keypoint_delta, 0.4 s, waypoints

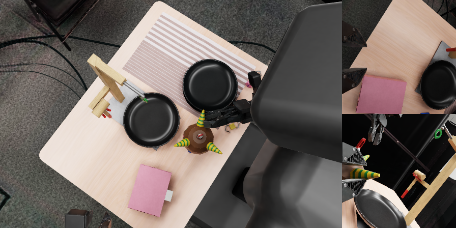R 115 923 173, -96 1 -27, -16 79 59, 25. L -210 854 -122, 3 91 42, 100 0 -7, 39. Camera 1058, 0 98 21, 100 0 0

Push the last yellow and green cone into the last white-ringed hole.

R501500501503488490498512508 L500500500505500500496500500
